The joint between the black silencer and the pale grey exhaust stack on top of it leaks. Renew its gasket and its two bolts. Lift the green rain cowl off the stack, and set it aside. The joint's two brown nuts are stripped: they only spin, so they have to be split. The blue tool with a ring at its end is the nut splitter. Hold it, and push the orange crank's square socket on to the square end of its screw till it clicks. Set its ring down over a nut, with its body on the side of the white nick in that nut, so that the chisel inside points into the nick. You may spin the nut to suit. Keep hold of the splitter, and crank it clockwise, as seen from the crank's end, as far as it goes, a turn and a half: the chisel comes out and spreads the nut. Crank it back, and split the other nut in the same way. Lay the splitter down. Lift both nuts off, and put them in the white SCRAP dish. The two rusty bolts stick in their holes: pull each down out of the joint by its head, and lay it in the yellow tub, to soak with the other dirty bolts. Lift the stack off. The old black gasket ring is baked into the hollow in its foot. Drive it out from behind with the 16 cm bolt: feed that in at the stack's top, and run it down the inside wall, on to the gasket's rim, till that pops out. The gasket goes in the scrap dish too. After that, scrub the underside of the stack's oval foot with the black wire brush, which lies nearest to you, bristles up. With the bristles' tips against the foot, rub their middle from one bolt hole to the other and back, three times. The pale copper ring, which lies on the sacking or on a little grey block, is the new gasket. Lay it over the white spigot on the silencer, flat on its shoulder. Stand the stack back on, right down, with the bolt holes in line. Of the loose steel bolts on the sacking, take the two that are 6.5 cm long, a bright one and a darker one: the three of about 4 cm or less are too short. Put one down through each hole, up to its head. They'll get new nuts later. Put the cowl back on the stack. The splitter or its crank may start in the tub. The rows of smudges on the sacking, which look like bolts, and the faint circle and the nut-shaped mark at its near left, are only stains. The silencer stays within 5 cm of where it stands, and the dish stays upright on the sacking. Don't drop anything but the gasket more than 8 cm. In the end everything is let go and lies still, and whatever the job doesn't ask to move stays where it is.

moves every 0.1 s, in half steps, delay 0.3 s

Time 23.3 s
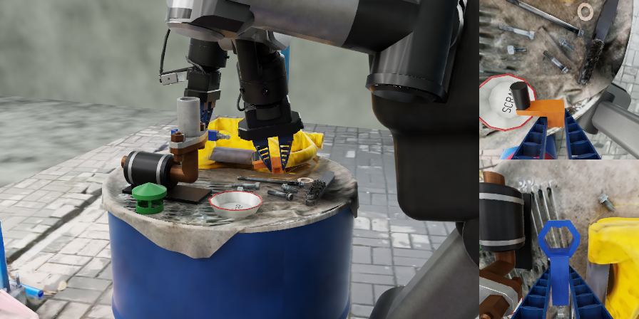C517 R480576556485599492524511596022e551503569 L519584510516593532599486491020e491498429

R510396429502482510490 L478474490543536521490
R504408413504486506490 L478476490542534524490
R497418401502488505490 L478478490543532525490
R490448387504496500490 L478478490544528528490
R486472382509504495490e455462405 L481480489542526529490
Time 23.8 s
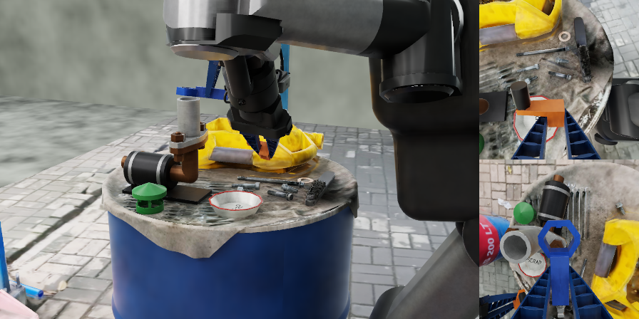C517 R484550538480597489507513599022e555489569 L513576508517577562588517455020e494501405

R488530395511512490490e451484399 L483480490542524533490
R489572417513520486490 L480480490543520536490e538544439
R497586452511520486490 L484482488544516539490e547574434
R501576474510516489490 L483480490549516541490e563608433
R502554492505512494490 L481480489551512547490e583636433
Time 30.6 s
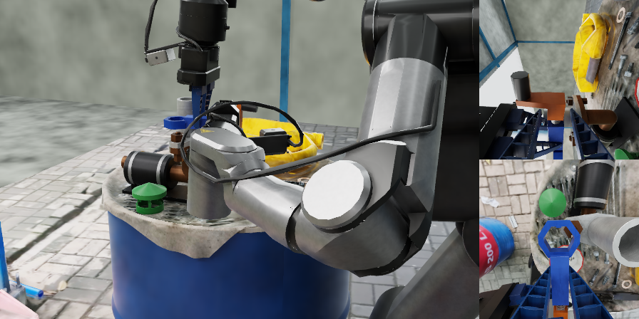C517 R482563509492600502524500597022e541486540 L494560505507499600501600501039e533558385

R501510516 L531498486499532502500
R500506509 L524494496501526503500
R500502504 L513496500499516502500
L509498500499508502500
L506500501
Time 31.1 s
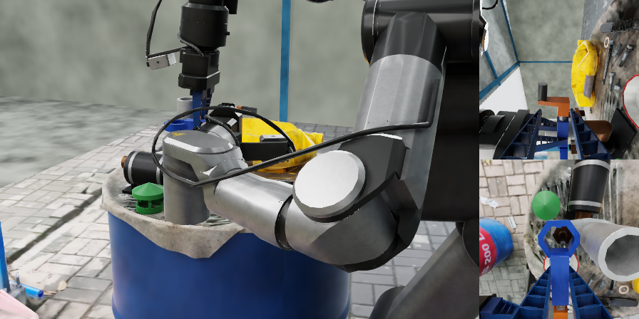C517 R481566513491600502523500597022e542487543 L500560498530499596500600501039e530556384

L504500500
L504500500
L504500500
L504500500
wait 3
R501504503
R503508504498500499490
R505510504
R505510503
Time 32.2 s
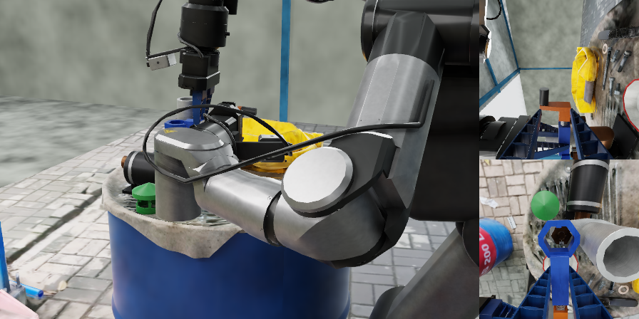C517 R481566513491600502524500597022e542487543 L501560498533500594500600500039e528555386

R502508501
R500508500
R498506499
R497504501
R496504500
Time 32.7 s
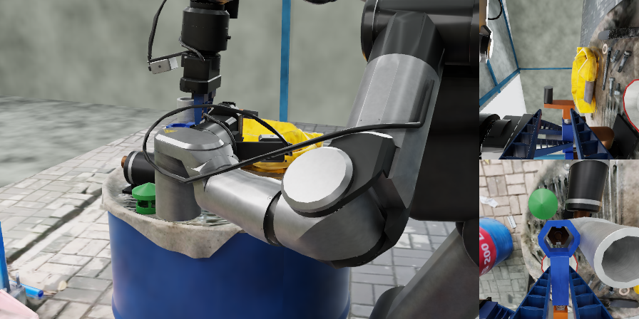C517 R482568514491600501524501597022e542488544 L501560498533500594500600500039e528555386

R496504500
R498508499
R503512499
R503514499
R503514499
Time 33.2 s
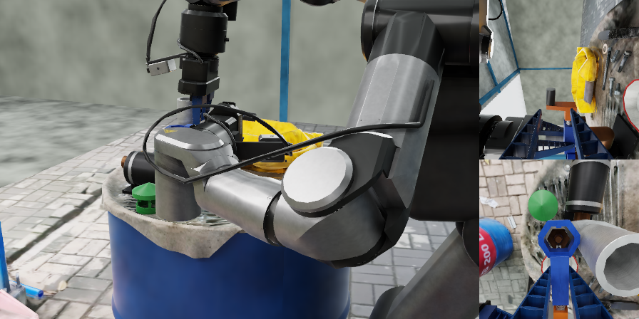C517 R481569514491600501524501597022e542489544 L501560498533500594500600500039e528555386

R501508498
R501504498
hold
hold
hold
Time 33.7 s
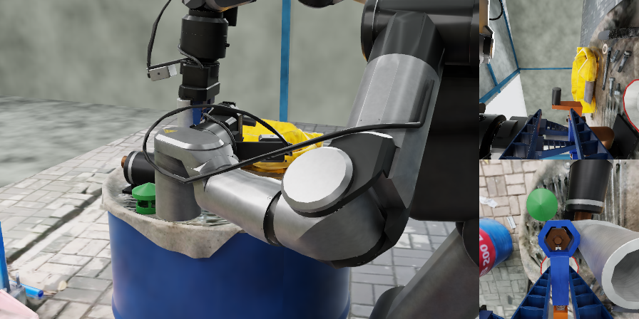C517 R481571514491600501524501597022e541490544 L501560498533500594500600500039e527555386

L504500511500500500495
L507500521500500500495
L516498545
L523498567
L521496552
L513498528
L504500515
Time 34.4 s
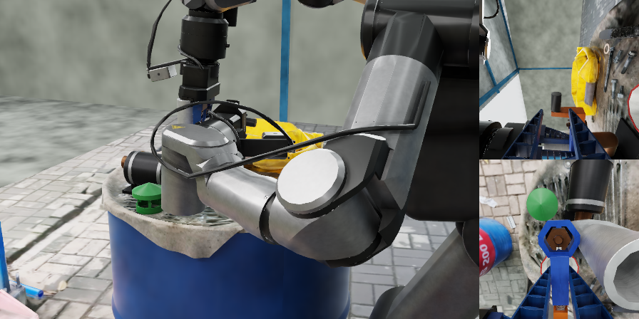C517 R481572514491600501524501597022e541490544 L504560506533500595499600500035e526556388

L502498510
L500498504500498500465
L501500503500498500465
L499502502500498500480
L500502500500500500485
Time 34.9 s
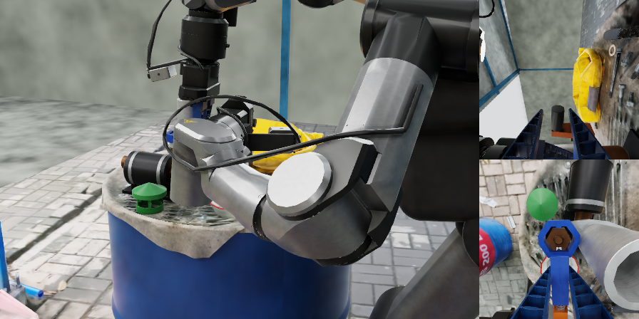C517 R481572514491600501524501597022e541490544 L506559510533500594499600500020e525558391

L500502500498500499485
L500502500499500497485
L501502507e505510509
L502504514
L507512528
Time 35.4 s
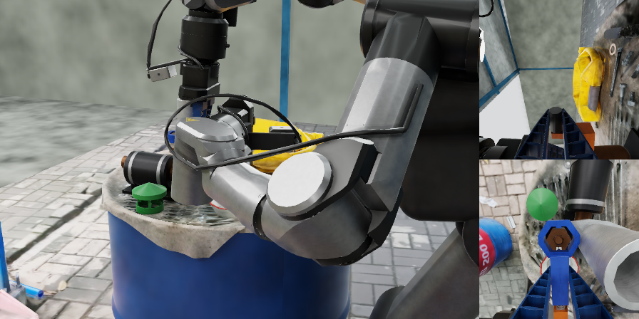C517 R481572514491600501524501597022e541490544 L506559511533500595499600500015e525558392

L510522540
L509534537
L506542529
L502550514
L498552504
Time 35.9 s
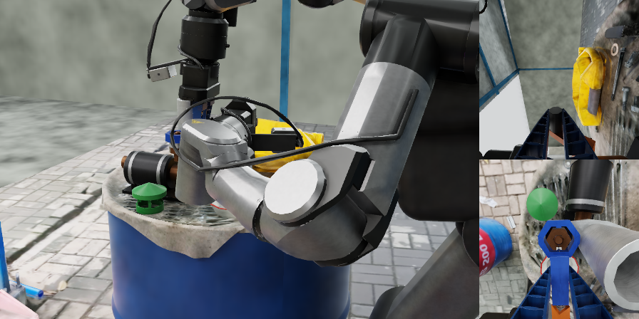C517 R481572514491600501524501597022e541490544 L508563518533500594499600500015e525562396

L494550488
L493546479
L490536466
L486526460e522508491
L485512453e521502484
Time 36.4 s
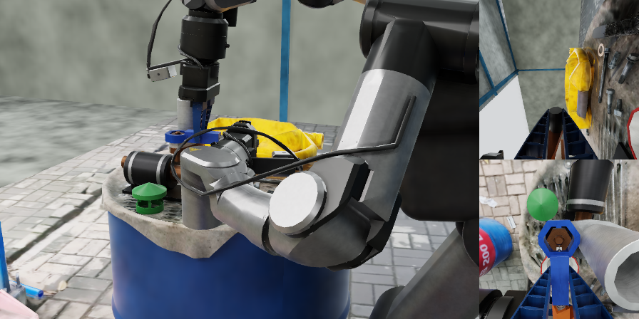C517 R481572514491600501524501597022e541490544 L508575517533500594499600500015e527565399

L485500453
L484484455
L486472460
L490460471
L493454479
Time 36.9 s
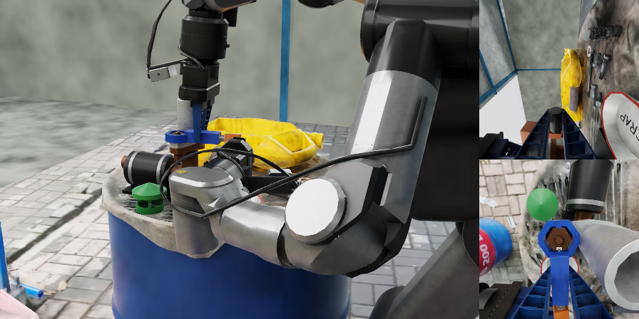C517 R481572514491600501524501597022e541490544 L505577506533501594499600500015e531565395

L496450494
L499448506
L504454520
L505458531
L509470542e490510520
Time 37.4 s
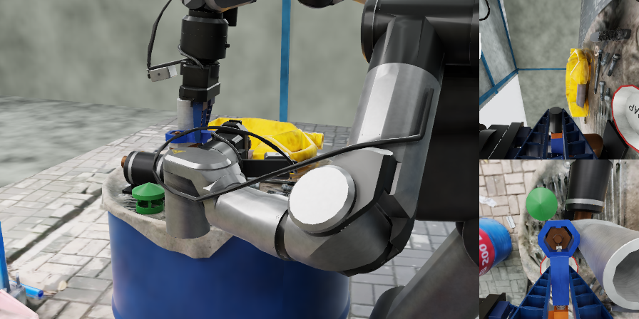C517 R482572514492600501523501597022e541490544 L504566502533501594500600499015e530561391

L509482546e491516527
L510498549
L510510549
L509526542
L508536535
